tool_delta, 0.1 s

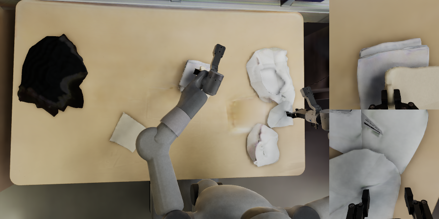R 840 1357 29, -4 99 16, 96 -1 28, 49. L 312 1252 215, 5 94 33, 95 6 -32, 9. Camera 1403, 11 99 3, 99 -11 0

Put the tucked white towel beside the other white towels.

R501501485500500500501 L503468529502494499491
